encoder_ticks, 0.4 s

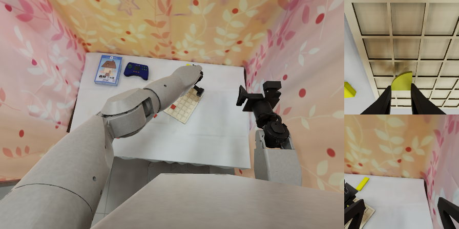R joints 31 -3 -3 126 -4 -27 0, 442 -248 351, 92 -1 -38, -1 -100 0, 89. L joints 43 4 -80 -38 -44 16 59, 594 -2 35, 14 20 -97, -85 53 -1, 23. Torso joints -70. Base. Head 0 74. Camera 159 59 942, 28 0 -96, 1 -100 0
2402,2014,2013,3481,2005,1737,2054,89,2533,2088,1134,1619,1547,2225,2715,23,-70,0,0,2048,2048,2887

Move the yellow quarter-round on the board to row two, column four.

2402,2014,2013,3481,2005,1737,2054,89,2533,2082,1135,1634,1553,2211,2702,21,-70,0,0,2048,2048,2886
